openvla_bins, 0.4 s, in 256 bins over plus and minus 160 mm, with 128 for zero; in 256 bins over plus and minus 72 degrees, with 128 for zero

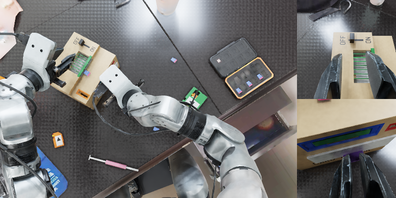R -99 -43 698, -55 -40 73, 70 -70 14, 10. L -193 -105 611, 40 -59 70, 87 48 -10, 27. Camera 720, -1 -20 -98

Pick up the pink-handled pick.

136 130 114 128 128 128 30 128 128 128 128 128 128 82
